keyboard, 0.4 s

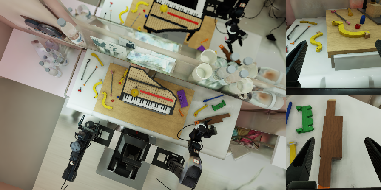R 465 1198 -137, 82 48 31, 32 6 -95, 73. L -334 1171 -94, 41 -2 91, 91 1 -41, 101. Camera 1296, 0 100 6, 100 0 0

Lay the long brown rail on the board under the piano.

R> d10 f16 w11 k1 e2 x1
